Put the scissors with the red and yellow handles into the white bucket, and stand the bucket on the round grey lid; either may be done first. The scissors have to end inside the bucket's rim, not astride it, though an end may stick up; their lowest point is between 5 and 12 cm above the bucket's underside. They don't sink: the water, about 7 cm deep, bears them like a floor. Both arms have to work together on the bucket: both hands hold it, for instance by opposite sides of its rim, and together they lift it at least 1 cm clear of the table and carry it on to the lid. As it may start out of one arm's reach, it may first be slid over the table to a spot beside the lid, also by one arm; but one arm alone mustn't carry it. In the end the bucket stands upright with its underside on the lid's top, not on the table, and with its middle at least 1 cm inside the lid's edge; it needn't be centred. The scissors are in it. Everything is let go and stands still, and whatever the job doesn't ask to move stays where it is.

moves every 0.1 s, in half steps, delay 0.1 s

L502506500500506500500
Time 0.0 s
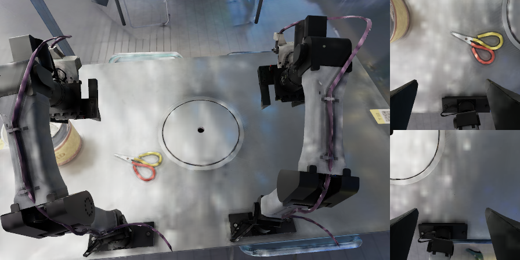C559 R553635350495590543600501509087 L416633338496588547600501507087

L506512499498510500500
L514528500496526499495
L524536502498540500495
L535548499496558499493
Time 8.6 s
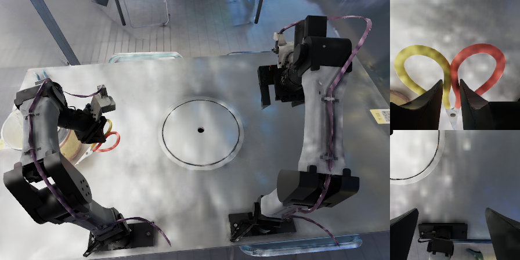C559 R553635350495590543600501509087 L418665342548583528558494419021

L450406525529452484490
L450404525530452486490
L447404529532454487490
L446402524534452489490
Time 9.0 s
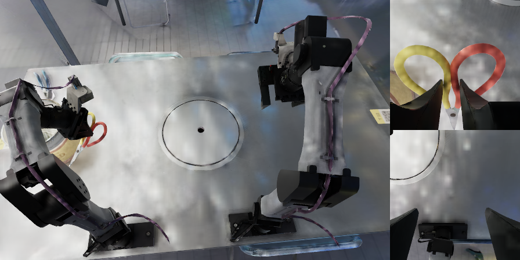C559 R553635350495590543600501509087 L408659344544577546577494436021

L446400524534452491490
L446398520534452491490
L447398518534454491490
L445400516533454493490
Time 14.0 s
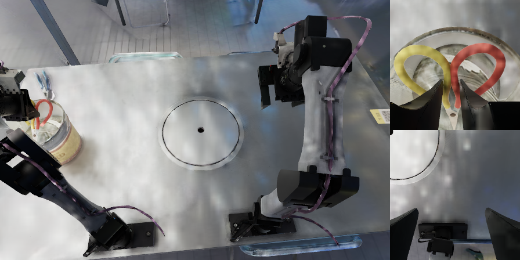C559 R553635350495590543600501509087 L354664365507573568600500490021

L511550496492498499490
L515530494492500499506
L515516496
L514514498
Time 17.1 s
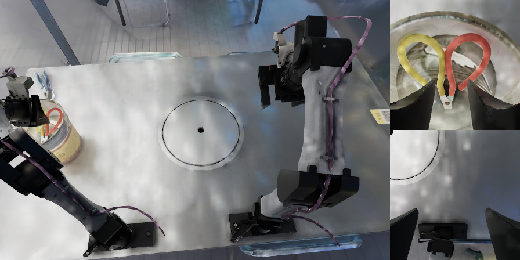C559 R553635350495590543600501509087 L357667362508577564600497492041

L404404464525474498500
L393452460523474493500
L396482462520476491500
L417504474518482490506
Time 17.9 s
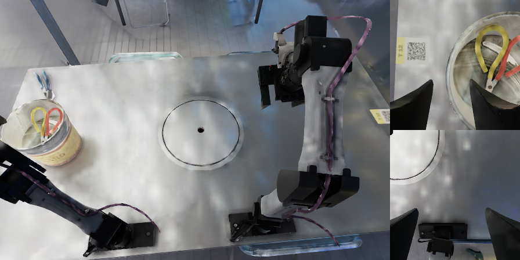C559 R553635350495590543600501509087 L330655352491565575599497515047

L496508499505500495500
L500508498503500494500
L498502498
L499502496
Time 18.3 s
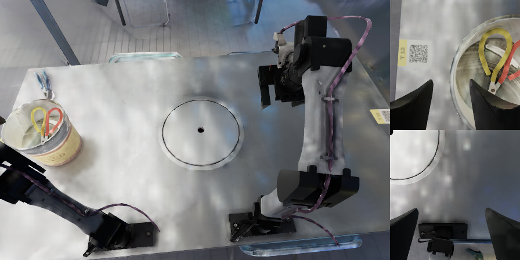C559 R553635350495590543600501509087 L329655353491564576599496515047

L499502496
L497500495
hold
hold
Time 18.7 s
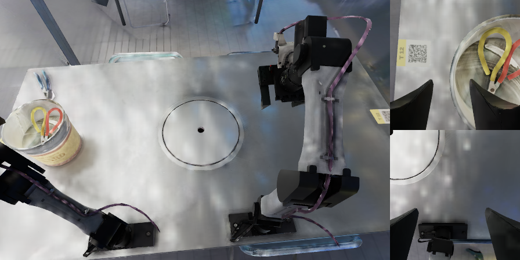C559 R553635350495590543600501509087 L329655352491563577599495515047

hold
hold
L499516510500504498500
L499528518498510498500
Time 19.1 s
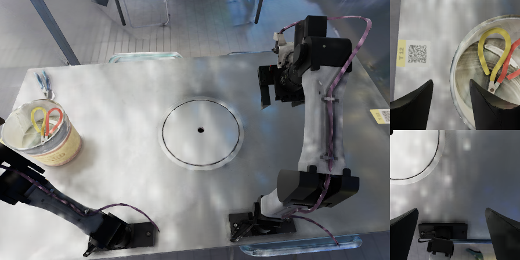C559 R553635350495590543600501509087 L329655352492563578599494515047

L499554532498512498500
L500566542498514502500
L501544535499512504500
L512542526498510500500
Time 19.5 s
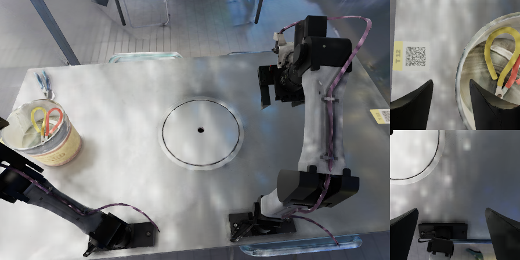C559 R553635350495590543600501509087 L327663355495563577599493513047

L509542520500508500500
L514532514498506500491
L523518511498506500491
R488502502 L542504514500506502484
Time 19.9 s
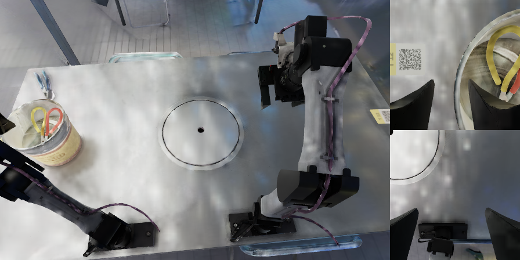C559 R553635350495590543600501509087 L328669357497563577599491511041

R477504503502500500500 L564494516499504504489
R452510507504502501495 L587474515501504506494
R432512510508504501495 L599460517501502506500
R437506505508506501500 L591462515
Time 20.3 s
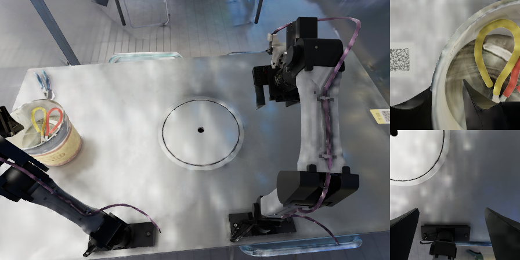C559 R548637352494590543599502511084 L334673357496564577599494510029

R437502501510510501495 L608460524503504494500
R433504504510512501495 L618462536507510493500
R424508507510510501500 L626462539509512493500
R449506505508512501500 L610462536509514493500
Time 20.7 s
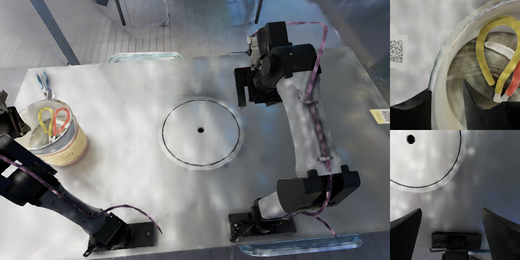C559 R535639353492588547599502512078 L342673356491566574599497514029

R449506505508514501495 L608464536509514493500
R440506507510512501495 L608464532509512493500
R426510511510510501500 L617466529509510493500
R448510508508512501500 L607466530509512493500
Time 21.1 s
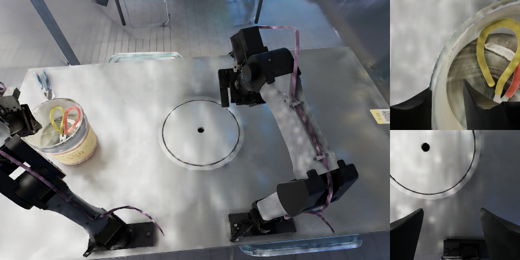C559 R523641355492586550599503511073 L351673358491566574599497514030

R450514513506512499495 L608466532509514493500
R439520515506512499495 L609466530509512493500
R422524519506510499500 L615468527509512493500
R445522514504510499500 L605468526509512493500
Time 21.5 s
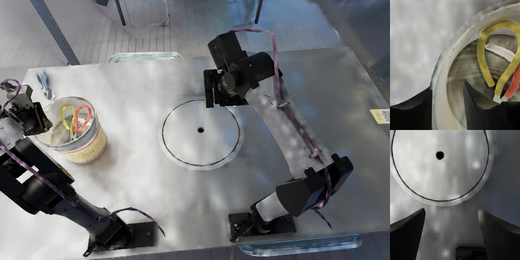C559 R512642356491583555599504510069 L361672360491566574599498514030

R447520516505512497495 L607470526509514491500
R439516519508512497495 L609470526509512493500
R420518522510510499500 L616472525507512493500
R440508521510510501500 L604472523507512493500
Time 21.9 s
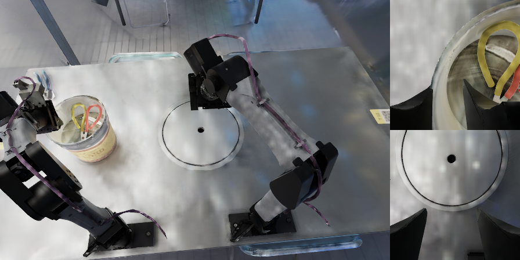C559 R501646357493583555600503509064 L370672362491566574599498515030

R442498522512510502495 L606472524509514491500
R434492525516510502495 L606474520509512493500
R415498526516508504500 L612474519507510493500
R438502521512508502500 L601474517507512493500
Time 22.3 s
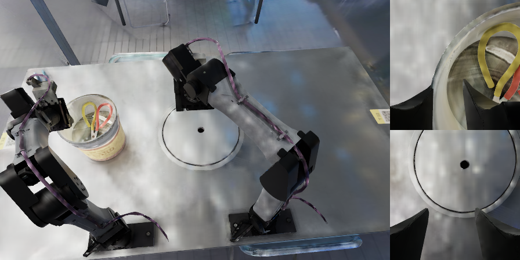C559 R490648359493581558600503507060 L380672363490566574599498514030

R440502523512510502495 L604474519509512491500
R429498526514510502495 L605476518509512491500
R413500526516510504500 L611478516507510493500
R434502521514508502500 L599478515507512491500
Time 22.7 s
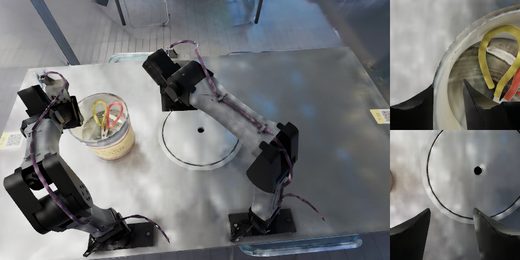C559 R479650361494579561600503506055 L389671365490566574599499514030

R438504521514508502500 L605478514507512491500
R438496523514508502500 L603480511507512491500
R434496523514508504500 L605482512507510491500
R447502516512508502500 L598480510507512491500
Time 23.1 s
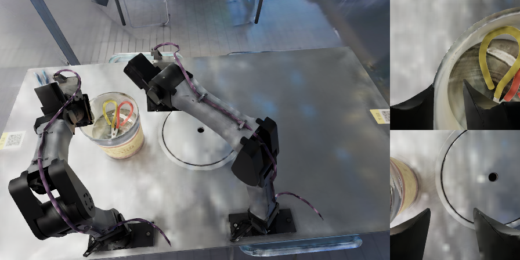C559 R469652363494576564600504505055 L398671367490566575599499514030

R459504514510508499493 L590482509507512491500
R466498513510506501493 L580482508505510491500
R468496511508506501500 L574482505505510491500
R472498510508504499500 L572482505505512491500
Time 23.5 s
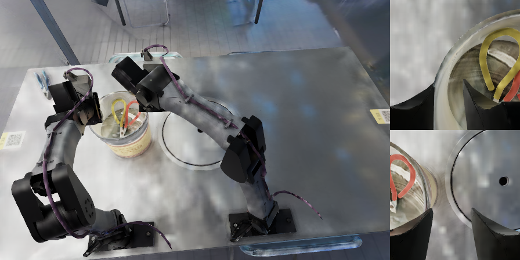C559 R462654364494575566600505504049 L405671368490566575599499514029

R474500510508504499500 L570482504507512491500
R476500509506504499500 L568482504507514491500
R476500509506504499500 L566482504507514491500
R476500509506504499500 L564482503507514491500
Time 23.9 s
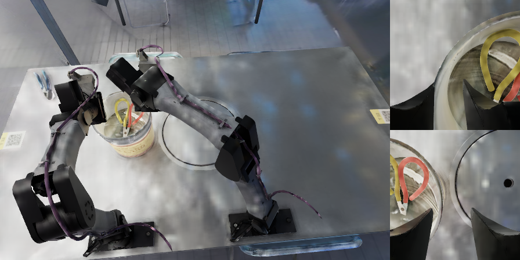C559 R459654365494574567600505503049 L408671368489566574599499515029

R479500507506504499500 L562482503507514491500
R485500506506504499500 L560482503507516491500
R491498505506504499500 L558482503507516491500
R493498505 L556482502507516491500
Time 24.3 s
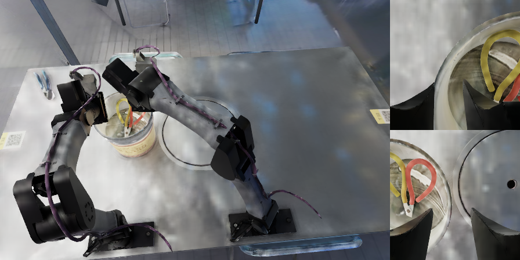C559 R457654366494573568600505503049 L409671369488566574599500516029

R493498503 L556482502507516491500
R493498503 L556482502507516491500
R493498503 L556482502505516491500
R495500503 L556482502505516491500
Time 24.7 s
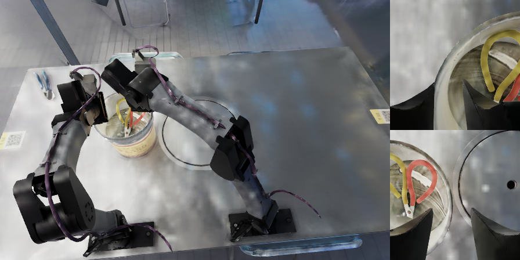C559 R456654366495572569600505502049 L409671369488566574599500516029

L556482504507516491500
L556482504507516491500
L556482502505516491500
L556482502505516491500
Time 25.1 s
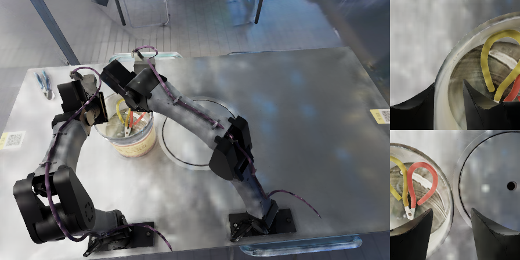C559 R456654366496571570600505501049 L409671369488566574599500516029

L556482504507516491500
L556482504507516491500
R498512502 L547482497505512491500
R497524506 L539484494503510490500
R497550510498498500500 L524486485499502490500
R501574508494498497500 L507488477496496489500
R507574505495498495500 L494488473496492489500
R510560503 L481482479497488493500
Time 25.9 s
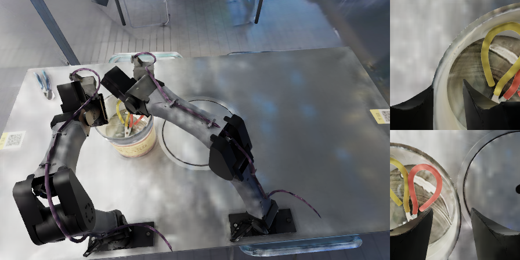C559 R453662368495571571600506501049 L409672366490569571598497517029

R512542500 L480476487500490498500
R514526498 L477470493504490501500
R512508498 L484464502508492503500
R512500498 L487462506510494503500
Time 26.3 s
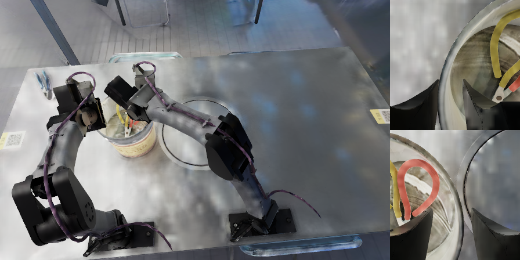C559 R453669368496571570600505501049 L408674362490573567597494521028

R510496498 L491462507509496505500
R512496498 L491462507509498505500
R512494498 L493462507509498505500
R512494498 L491462507509498505500
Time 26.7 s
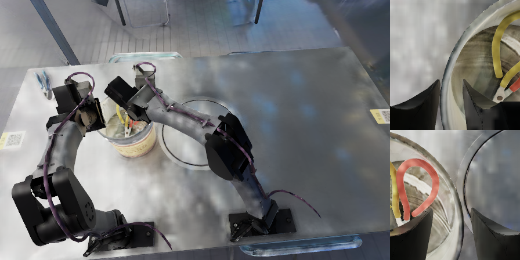C559 R453670368496571570600504501049 L407674362490573567597493522028

R508490497 L493464507507498505500
R506482501 L493474505505498505500
R506480503 L496488501
R504484503
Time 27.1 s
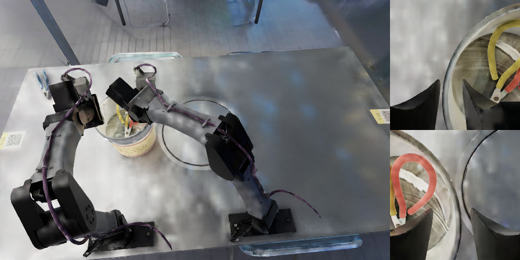C559 R454671368495572569600504503049 L407670363489570570597494522028

R502492500
hold
R500506500
R500504500
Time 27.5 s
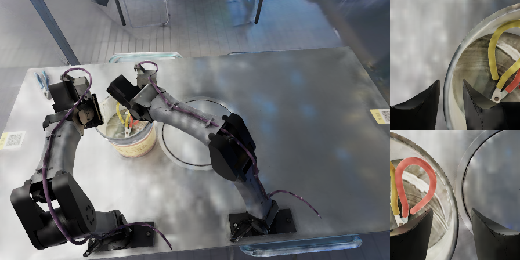C559 R454669368494572570600505503049 L407669363488570570597494522028

hold
hold
hold
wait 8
R500504500498500500460 L500502500500500500471
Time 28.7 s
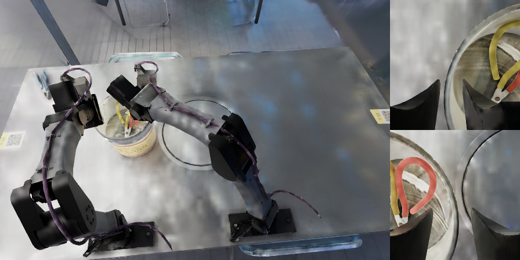C559 R454669368494572569600505503049 L406669363487570570597495523028

R500504500498500500460 L500502500500500500471
R500502500500500500470 L500502500500500500489
R498502500500500500491
R498502500500500500494
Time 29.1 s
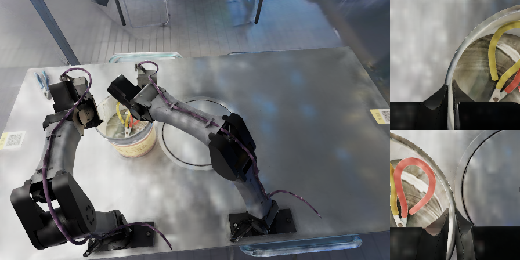C559 R454669368495572569600505502006 L407669363487570570597493524003

R498502500500500500494
R498502500500500500494
R498480500 L498480500
R498458500 L498458500
R496438501 L498438502
R493418509506500503494 L496418512507502505497
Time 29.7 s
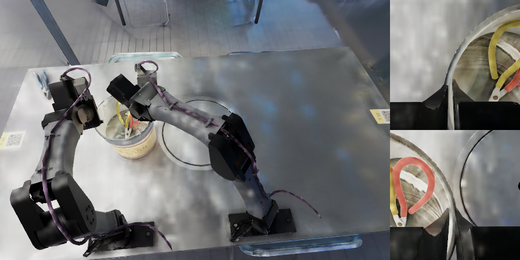C559 R455669366496575566600503503006 L407669361488573567597493524003

R491416519513502506495 L493414521513502506497
R492416525519502507494 L492412529519504507497
R496418530523504509494 L491414533523504507497
R498418530525504508494 L495416536525504508497
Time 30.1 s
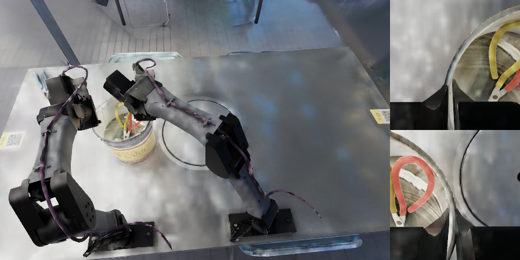C559 R454668364496580560600502504006 L406668358488578561596494527003

R500418530525504508494 L497418536525504508498
R501418533525504508494 L495418536525504506498
R501418533525504508494 L495418536525504506498
R502418531525504508494 L497418536527504506498
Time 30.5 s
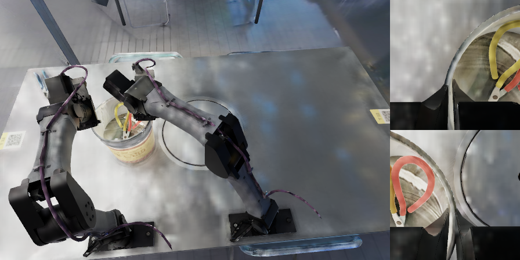C559 R454667364496580560600502504006 L406668358487578561596495527003

R502424529525504506494 L497424534525504506498
R505438523521504505494 L498440526519504505498
R506454515516502504494 L500456516516502504498
R507468507510502501494 L503472507510502501498
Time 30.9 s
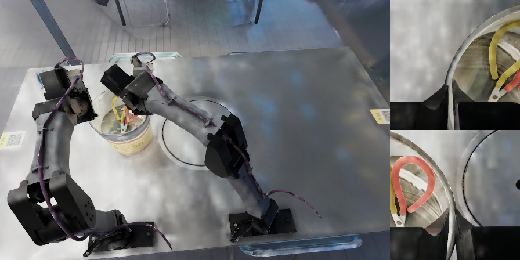C559 R453661367495575566600504503006 L405661362486573567597495525003

R510474501506502501494 L506482501506502501498
R508476499 L504482499
R508476499 L504482499
R508478501 L504484499
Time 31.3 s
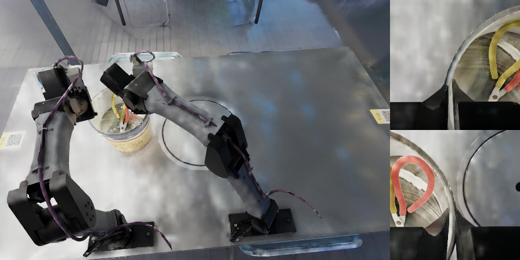C559 R453661368495574567600504503006 L405660363486572568597495525003

R506480501 L502486500
R506486501 L502490500
R504494501
hold
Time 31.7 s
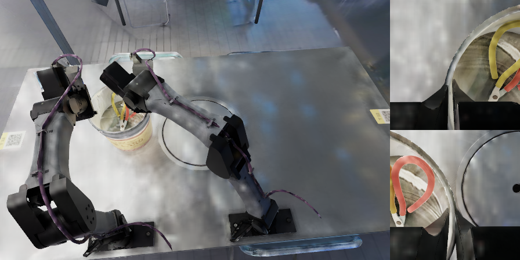C559 R454658368495572569600504503006 L406658363487570570597494524003

L496506497
L496506497
R506502501 L502506498
R510502501 L508506499
R538502506496500499494 L534506505496500499498
R563504509 L559506509
R583506514 L579508512
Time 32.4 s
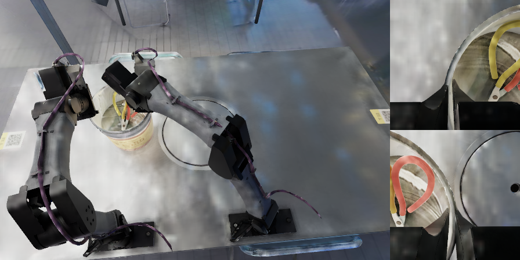C559 R457658368495573569600505502006 L409657363487570570597495523003

R589508515 L585510513494498499497
R587510515494496499494 L581510510494494499497
R581514516494496501494 L578512507492492501497
R579520516492496501494 L573518509492490501497
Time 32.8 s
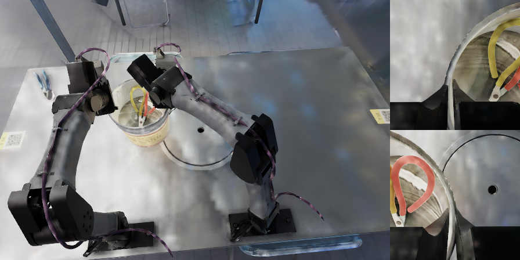C559 R472656370496573569600504501006 L425655366490570571598494520004

R577526515492496501494 L573522511490490501497
R553532514492496501494 L547528511490488501497
R552536516492498501494 L549534513488488500497
R558542517492496501495 L555536514488488502497
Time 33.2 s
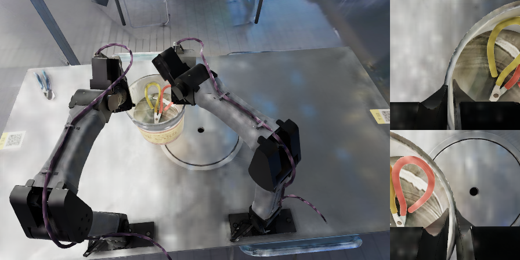C559 R485653372496572569600505502006 L438653368491569571598493518004

R572544519490496501495 L568536518488488502497
R556540516492496497495 L552536516490488501497
R558540517492496497494 L553538514492488501497
R560546519492494499495 L556538514492486503497
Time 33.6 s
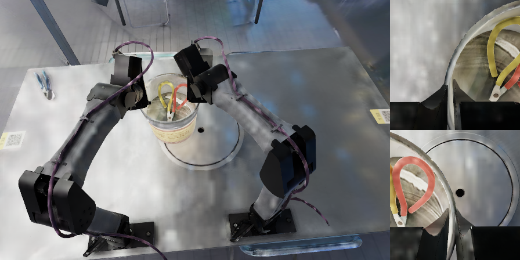C559 R497654374496573568600505501006 L449654370492570570598494518004

R570550520492494501495 L568540518491486505497
R550548516492496499495 L547540513492488503497
R546560515492494499495 L543552510492486503497
R542570518492494501495 L539560510491486505497
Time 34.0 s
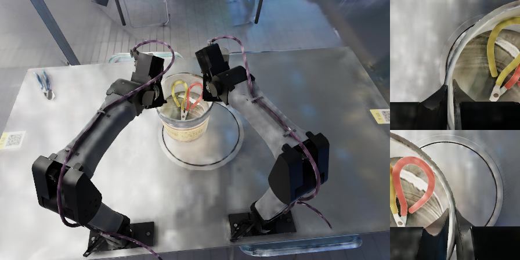C559 R509655376496573568600505500006 L461656372493571570598493517004

R532568517492494501495 L529556512493486505497
R523574511490494499494 L521566509493488503497
R511578510492494501494 L507568505493486505497
R499572508492494501494 L496562501493486505497
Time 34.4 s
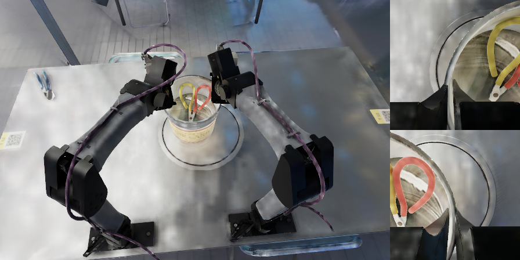C559 R515660377496572569600505500006 L467660373492571570598493518004

R494582501486492500494 L491576493489486506497
R492590497482492499494 L492586487487488506497
R493592495482492499494 L490590484487488506497
R492584497482492499494 L490580486487488506497
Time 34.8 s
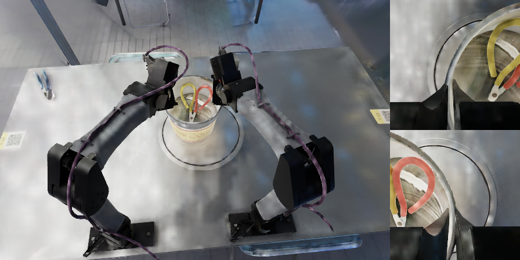C559 R516663378496571571600506500006 L468662374492570571598493518004

R490580497482492499494 L490576484485488506497
R490578497482492499494 L488574486485488506497
R488582496480492499494 L488578486485488506497
R489586494480492499494 L488582484485488506497
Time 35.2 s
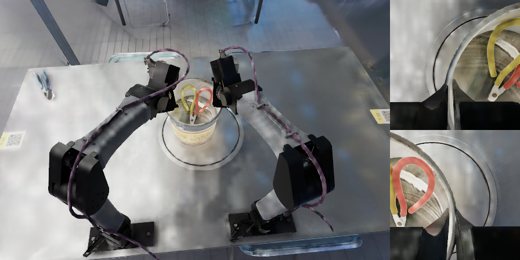C559 R516665378496571570600506500006 L468665374492571570598493518004

R488584496480492499494 L488580484485488506497
R489584494478492501494 L486580484483488506497
R487584494478492501494 L486580484481488505497
R486582496478492501494 L486578484483488506497
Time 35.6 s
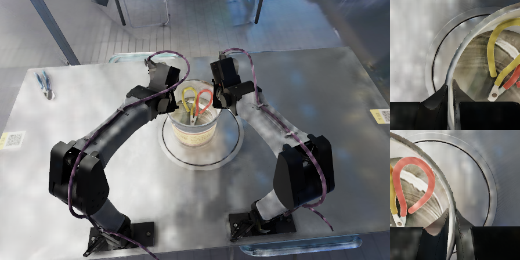C559 R516666377497572569600505499006 L468666374493572569598492518004

R486582496478492501494 L486576484483488506497
R484580496478490501494 L484574484483488506497
R484580496478490501494 L484574484483488506497
R484580496478490501494 L484574484483488506497
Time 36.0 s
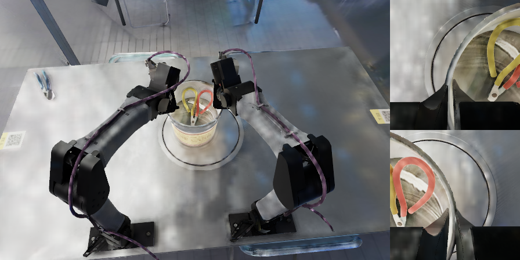C559 R517667377497572569600505499006 L469667374493572569598492518004

R484576496480492501494 L484572484485488506497
R485566492480492501494 L486560484487490506497
R488566488480494501494 L486558484487494508497
R490566486480494501494 L488554484487496508497
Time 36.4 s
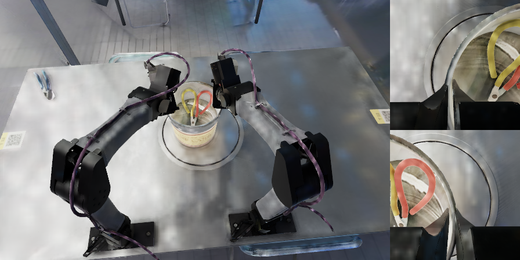C559 R516668379496572569600506501006 L468669374491572568597491521003

R490566486480494501494 L488554484487496508497
R490566486478494501494 L488552484485498508497
R490566486478494501494 L488552484485498508497
R490566486480494501494 L488552484485498508497
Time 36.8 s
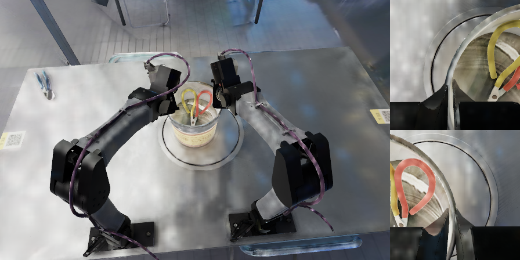C559 R516668379496572569600506501006 L468669374491572569597491522003

R492550489482494499524 L492538489489498508527
R495534493486496500524 L495524491491498509527
R495518493488496500536 L496508497495498509537
R493500495490496502519 L502492502497498510519
R489482490491498505510 L502470500499498508511
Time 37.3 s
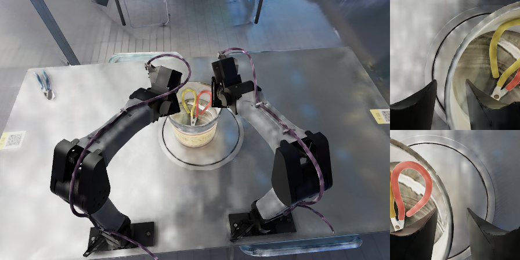C559 R517667380496571570600504502042 L468670373489572568597493522042

R488472484491498505500 L502450500
R487452464493498505500 L505428482503498505500
R490430448495498505500 L507408467508498503500
R487430452499500508500 L507410469510498501500
